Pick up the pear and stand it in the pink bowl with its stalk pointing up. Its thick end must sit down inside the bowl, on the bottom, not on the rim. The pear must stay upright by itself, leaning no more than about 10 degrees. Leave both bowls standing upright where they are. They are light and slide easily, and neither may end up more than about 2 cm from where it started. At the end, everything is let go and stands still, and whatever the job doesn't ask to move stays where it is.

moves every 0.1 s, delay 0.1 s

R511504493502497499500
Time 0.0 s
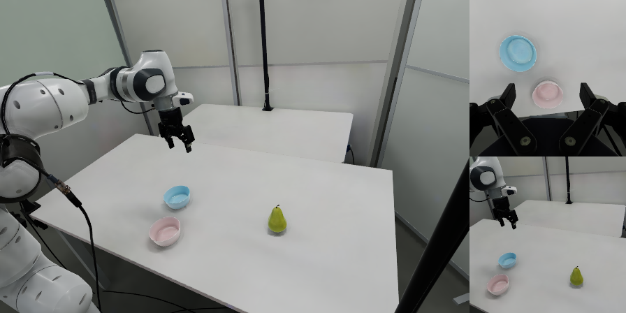C533 R436620449500600496584498445088e379555346

R522509486504495499500
R533514479506493498500
R538517472506493498500
R537517468506493499500
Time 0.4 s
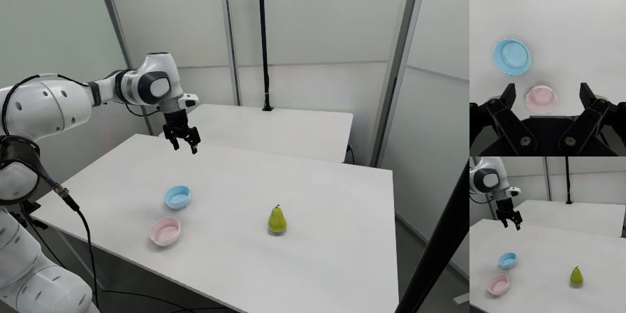C533 R445623446502600500586498449088e380555345

R525512474505494499500
R523512475505494499500
R523513476506494499500
R528515474506493499500
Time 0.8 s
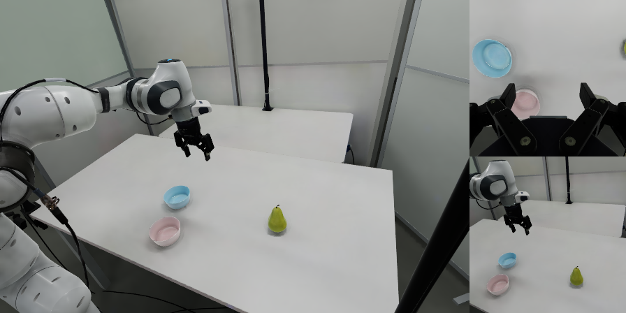C533 R455627439504600503589498454088e380555342

R521512478506495500500
R522512477506495500500
R524513477507494500500
R528514475507493500500
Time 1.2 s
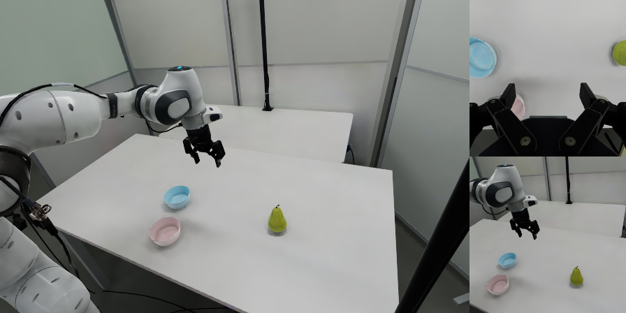C533 R466631432505600507591499458088e381554340

R521511479506495500500
R523512479506495500500
R525513480506494499500
R530515477507493499500
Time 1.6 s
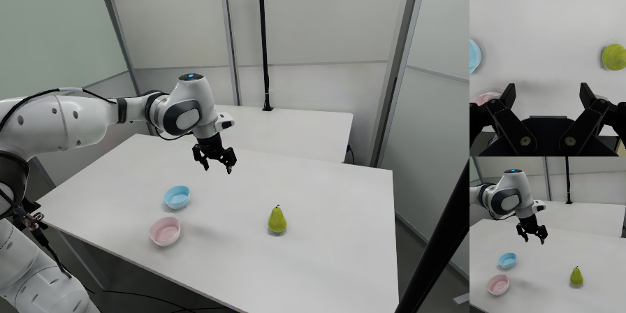C533 R474635426505599512593500463088e382554339

R523513482506495500500
R526514481506495500500
R528515482506494499500
R534516480506493499500
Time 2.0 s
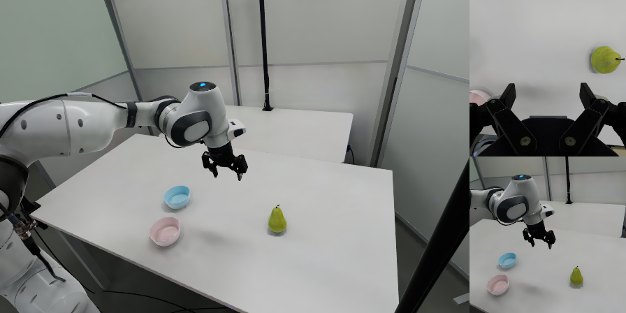C533 R483638419505599516595501467088e384555339

R527514484505495499500
R528515483505495499500
R531515483505495499500
R535516481506494498500
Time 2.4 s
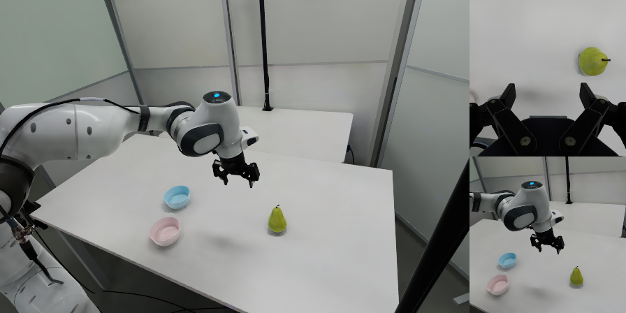C533 R490642414504598520596501471088e387555340

R530513485505495499500
R532513485505495498500
R535514486505494498500
R539517484505494498500
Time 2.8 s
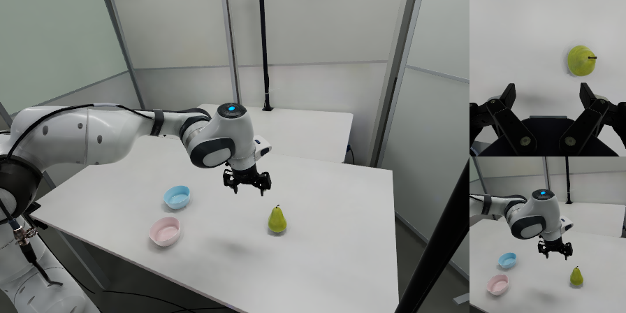C533 R499647408504597524597502476088e390557342

R533514487504495498500
R533517489504495498500
R532517492505495498500
R531517493505495498500
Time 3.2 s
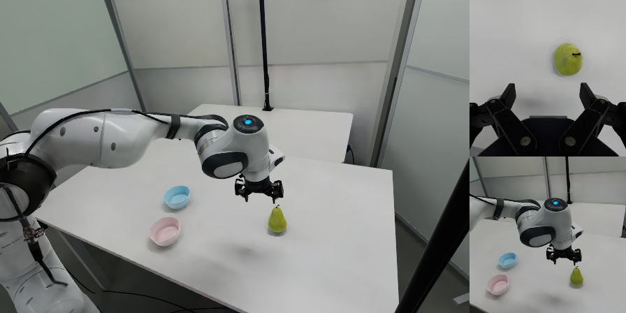C533 R507652404504596528598502480088e395559346

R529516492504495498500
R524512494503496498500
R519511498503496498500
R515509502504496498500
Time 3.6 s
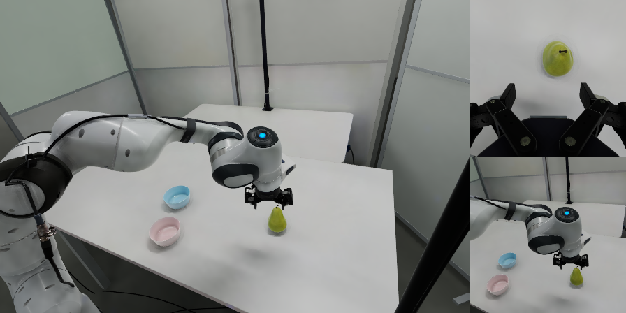C533 R513657401503595530599502484088e400561349

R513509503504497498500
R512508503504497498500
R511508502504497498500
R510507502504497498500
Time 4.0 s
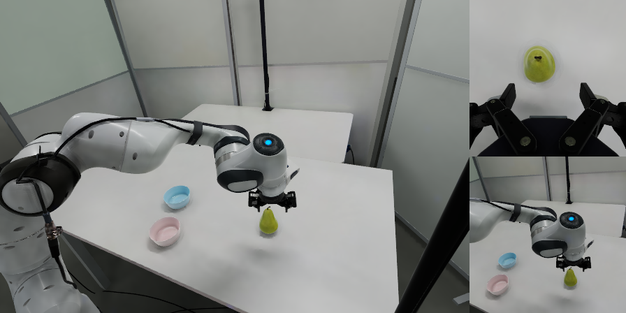C533 R515660401503594533599501487088e402562350

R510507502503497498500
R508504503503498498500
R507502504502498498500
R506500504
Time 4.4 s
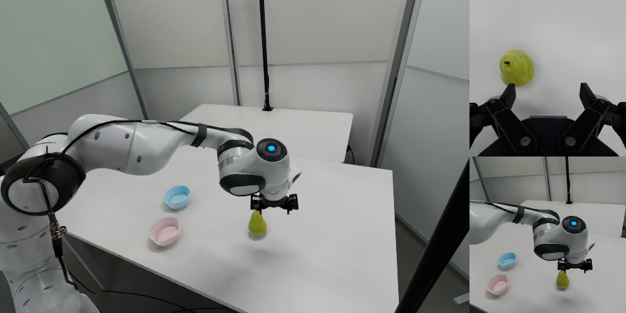C533 R516663401503594534599501489088e404563351

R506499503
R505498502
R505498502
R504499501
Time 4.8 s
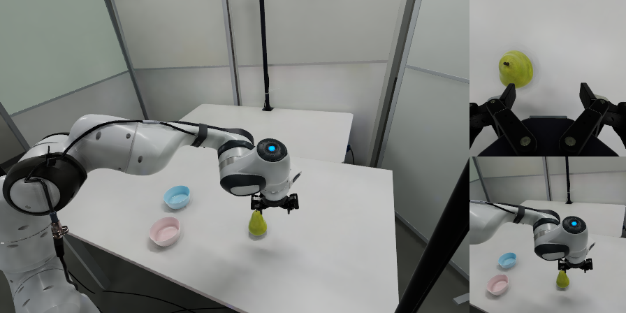C533 R517662401503594534599500490088e404563351

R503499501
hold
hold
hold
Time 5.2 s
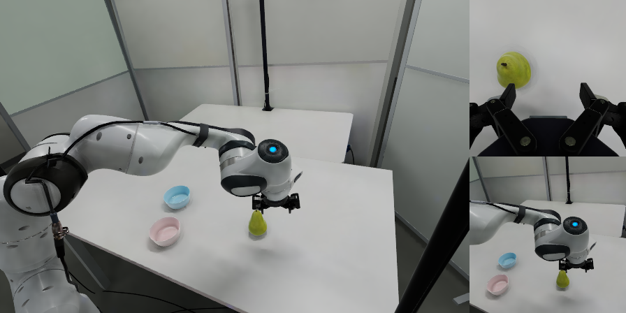C533 R517662402504593535599500490088e404563351

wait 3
R488500499
R475500497
R461501496
R448500494500499501500
R445507496
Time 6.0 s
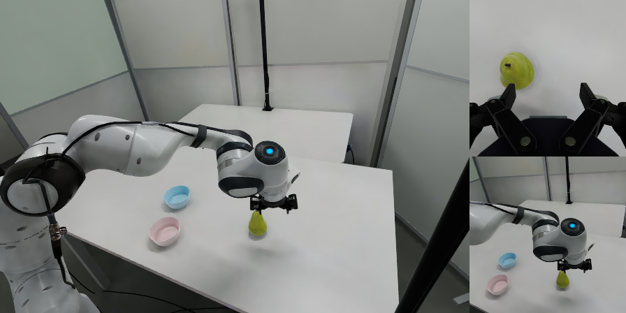C533 R513663402504593536600500490088e402562350

R446515499
R459527504
R471535507
R481529506
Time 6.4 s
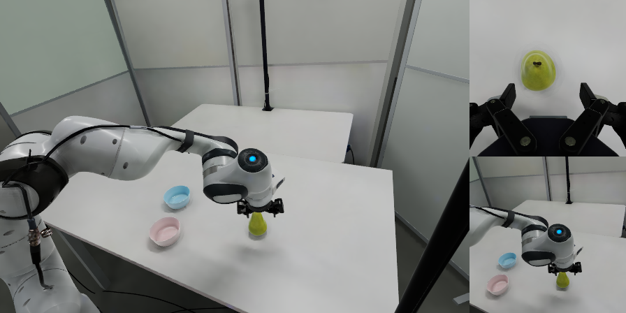C533 R502670404503593536600500491088e398560348

R488527507500499500500
R492525507
R494524507
R495522506
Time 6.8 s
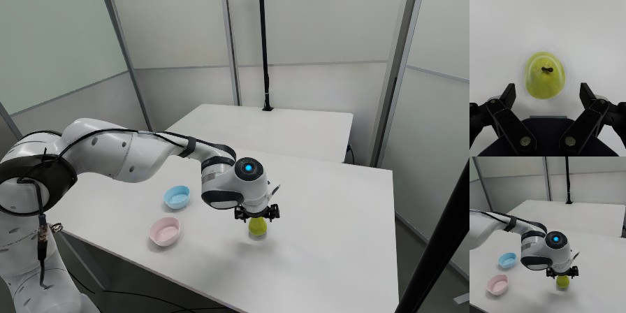C533 R501678406503593536600501492088e399561350

R495515504
R495512503
R495509503
R495509504
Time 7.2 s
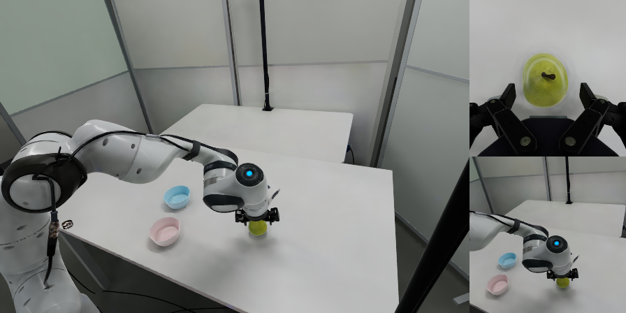C533 R501681407502593536600501492088e401562352

R496510504
R496511504
R496511504
R496508503
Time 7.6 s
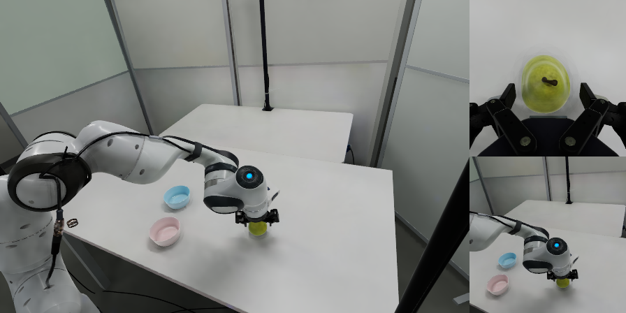C533 R501684408502593536600501492088e402563353

R497504502
R497501501
R497500501
R497500501
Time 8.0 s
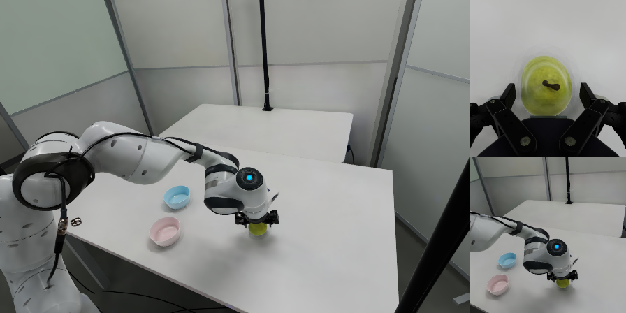C533 R501685409503593536600500492088e402564354

R497500501
R497500501
R497500500
R497500500
R497500499500500500460
R498500498500500500460
R498500497500500500460
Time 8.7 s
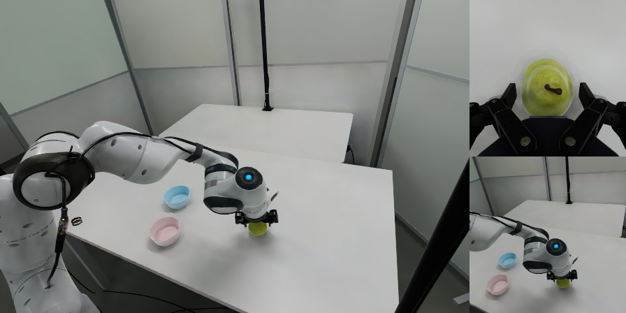C533 R500685409503593536600500492068e402564354

R499499498500500500460
R498500498500500500460
R498500498500500500460
R498500498500500500460
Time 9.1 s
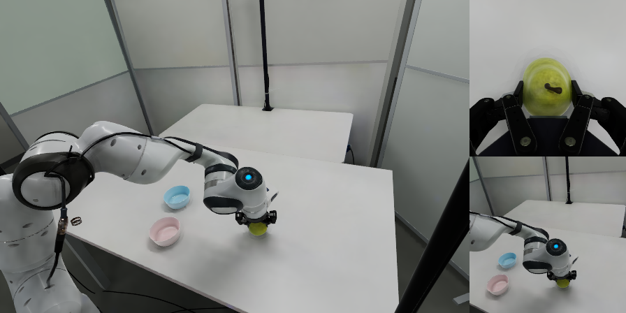C533 R501685409503593536600500492065e402564354

R498500498
R498500498
hold
hold
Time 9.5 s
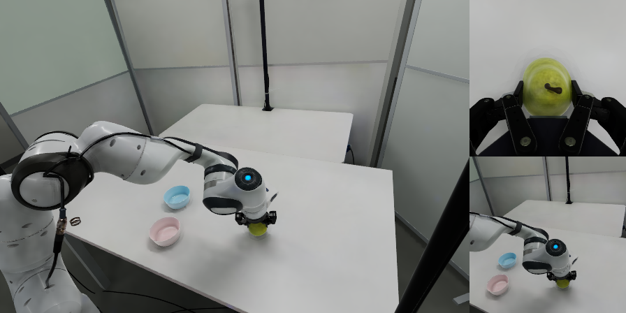C533 R500685408503593536600500492065e402563354

hold
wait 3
R500491501499494500490
R500482501499489500490
R498465501499485500490
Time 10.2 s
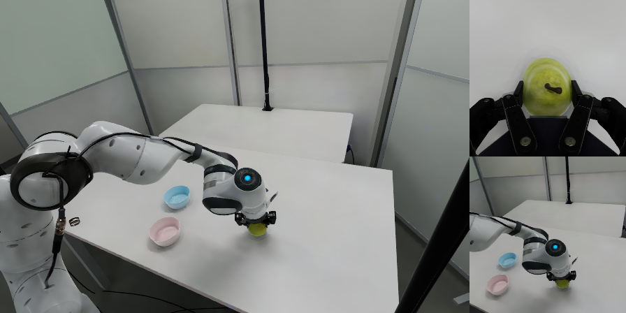C533 R500685408503593536600499495065e401563353

R498449501500483501490
R484442500500483502490
R470441499500483502490
R458458498499484501490
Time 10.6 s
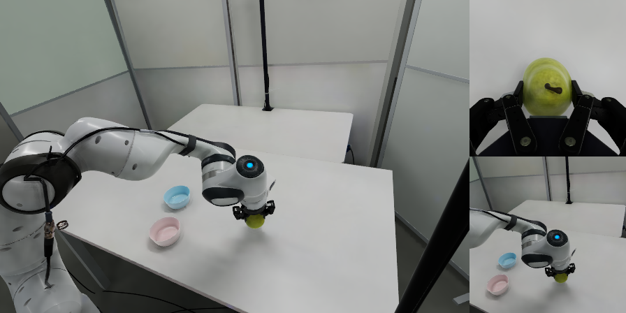C533 R495670409496593536599499514065e396560348

R450474498499485501490
R447488497499487501490
R446496497498487501490
R446497496498487501490
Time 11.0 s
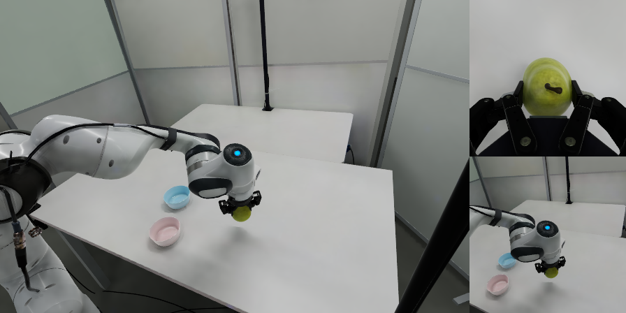C533 R483667410491593536597499525065e389556341

R449496496499488500490
R450495496499488500490
R450494496499488500490
R452494496499489499490
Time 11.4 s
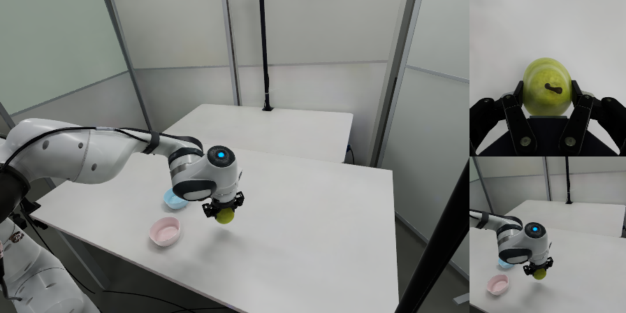C533 R466668410485593534592501538065e382554334

R452494496499488499490
R452494496499488499490
R454494496499489498490
R453494496499489498490
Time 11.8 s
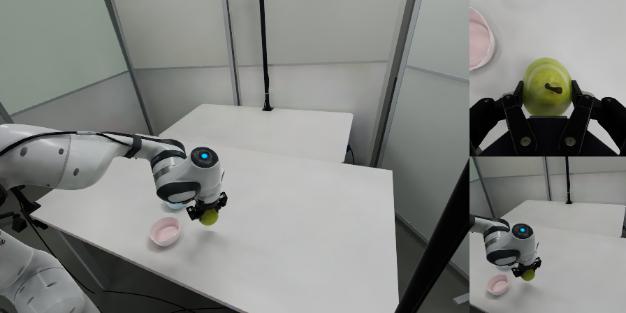C533 R453668410481593532588501548065e377554329

R453494496500489498490
R455494496500489498490
R456494496500489498490
R456494496499489498490
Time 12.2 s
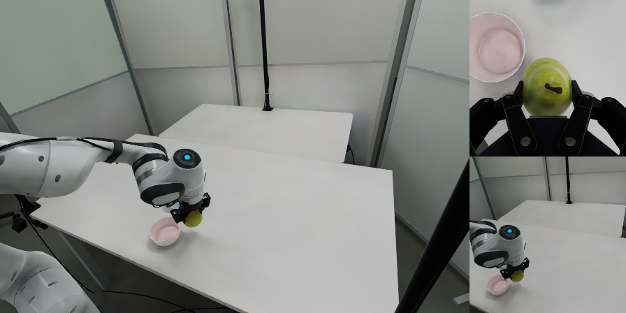C533 R438669410478593530582501558065e371554322

R457493497499489498490
R459493497499489498490
R463493497499490498490
R469492496499491498490
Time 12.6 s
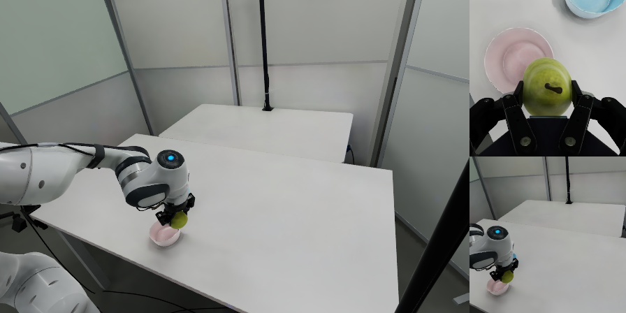C533 R423670411475593527574500567065e366555315

R475492496499492499490
R483492496499494499490
R487492496499495499490
R490492497499495499490
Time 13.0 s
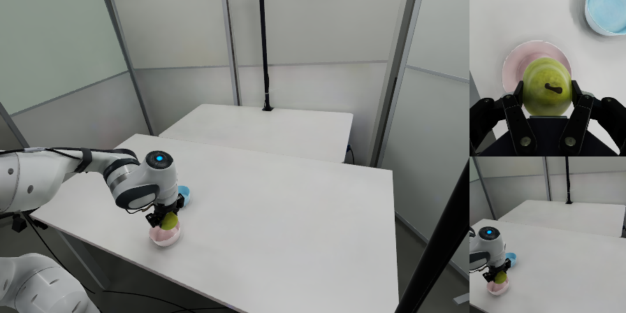C533 R416670410474593526570500572065e364556312

R491491497499495499490
R492491497498495499490
R492491498498495499490
R493491498498495499490
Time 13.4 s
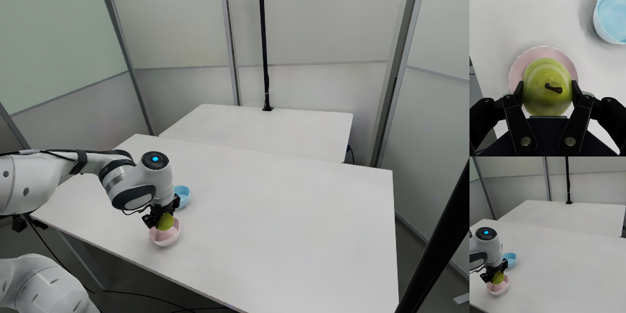C533 R413670410473593525566499575065e363556310

R494492498498495500490
R497492497498496500490
R500492497498497499490
R502491498
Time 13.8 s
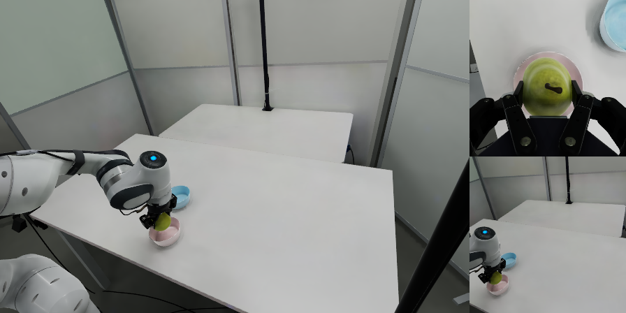C533 R411670410472593524564499577065e363556310

R503491498
R503491498
R503491498
R503491499
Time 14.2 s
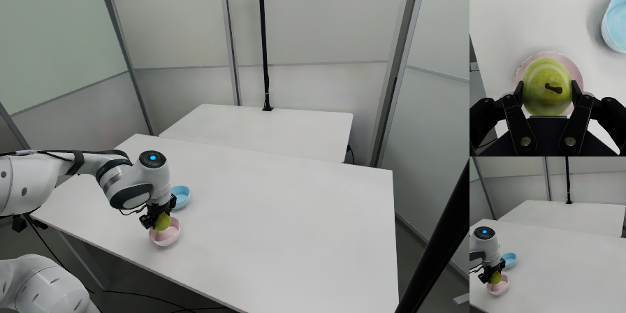C533 R411669410472593523562499578065e363557309

R504492500
R504495500
R504498500
R503500500
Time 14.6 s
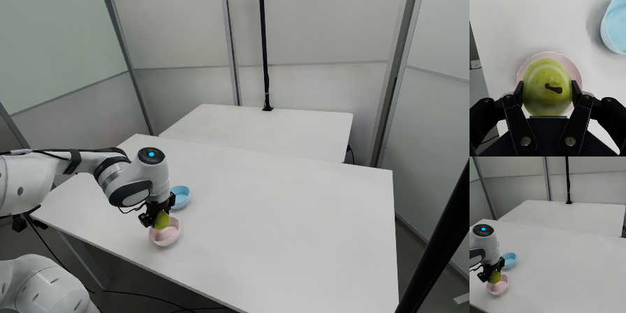C533 R411668410472593523562499578065e362557308

R502502499
R502502500
R501502500
R501502500
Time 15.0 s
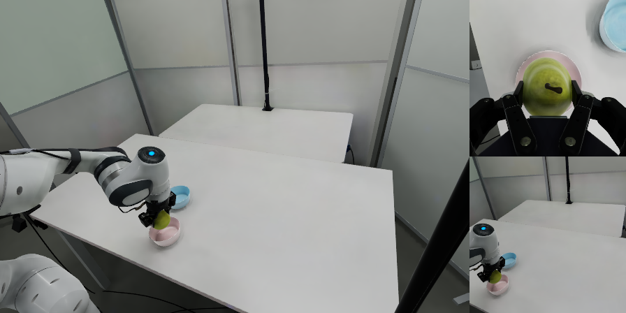C533 R411667410473593523563500578065e362557309

R501502500
hold
hold
hold
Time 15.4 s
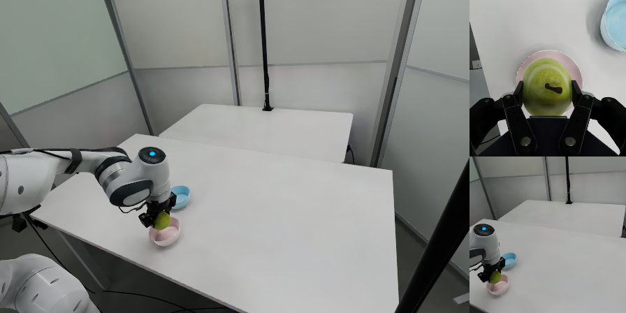C533 R411668410472593522563500577065e362556309

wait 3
R500512501
R501522501
R501524502
R501528503
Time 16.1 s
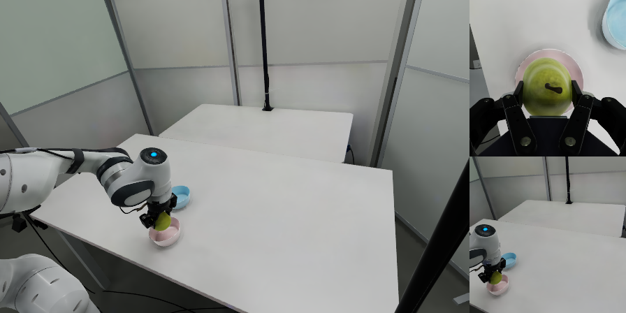C533 R412671409472594521563502577065e363556311

R500527503
R498524504503500500490
R497521505504501501490
R496518505504501501490
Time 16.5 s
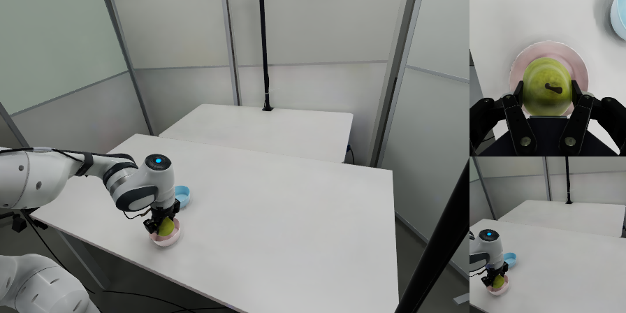C533 R413678409472594519563503577065e366555316

R496513505504500500490
R495512505504500500490
R495511506505500500490
R495512505505500500490
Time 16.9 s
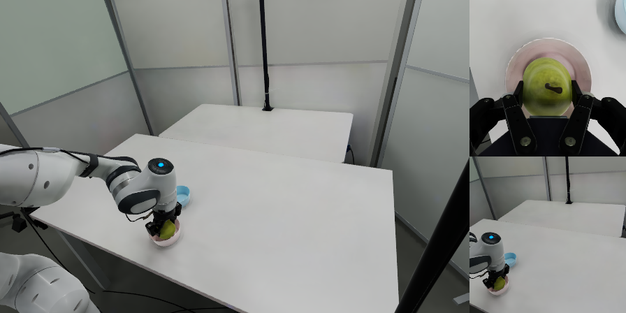C533 R413680409472594519563503578065e368554318

R495513505504501500490
R495510504504501500490
R495508504504500500490
R496505504504500500490
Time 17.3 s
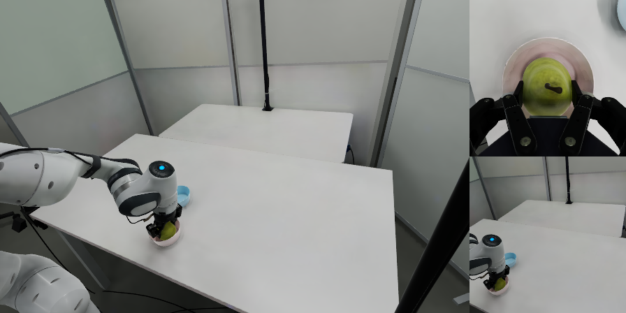C533 R413682409472594519563503578065e369554319

R496504504504500500490
R496504505504501500514
R496504505504501500512
R496504503503500500512
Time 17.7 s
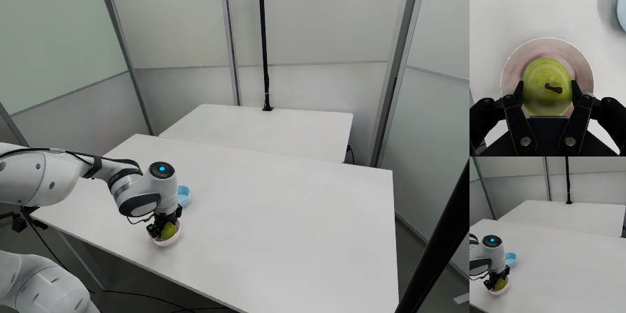C533 R413683410472594521563502577071e369554319

R497503501502500500506
R498501500
hold
hold
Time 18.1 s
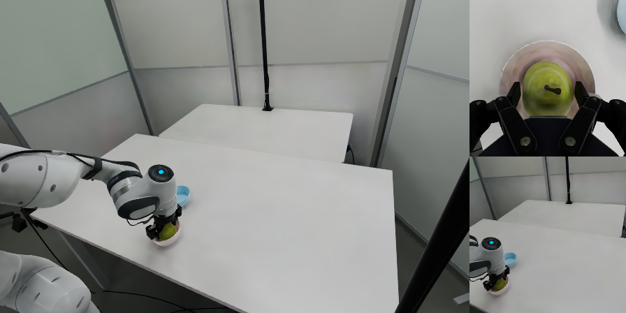C533 R412684410472593522563501577077e370554319

hold
hold
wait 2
R500490500
R500481500
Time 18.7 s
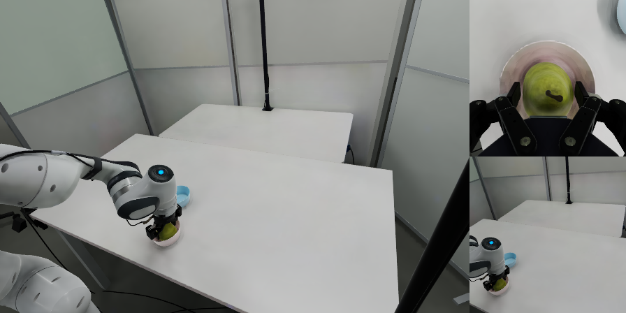C533 R412683410472593523563500577077e369554318

R501465498
R501452495
R508440489498500500511
R515434483497501500511
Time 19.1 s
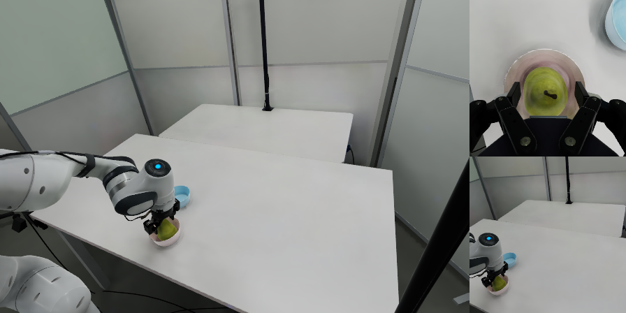C533 R412671411471592526562498578083e365556311

R518441479496501499510
R518450479496502499500
R513469482495502500500
R509484485494502500500
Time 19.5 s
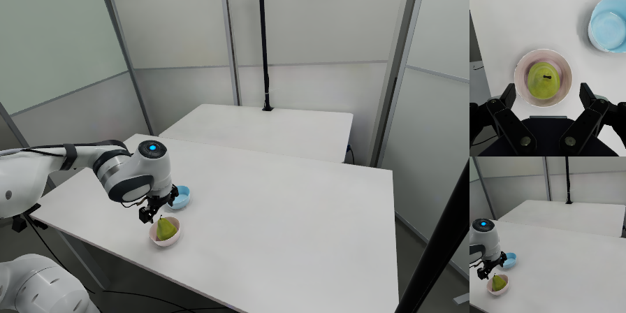C533 R415657409472592528563496578088e360558304

R507495488494501500500
R506499489494501500500
R506500490494501500500
R506500490494501500500
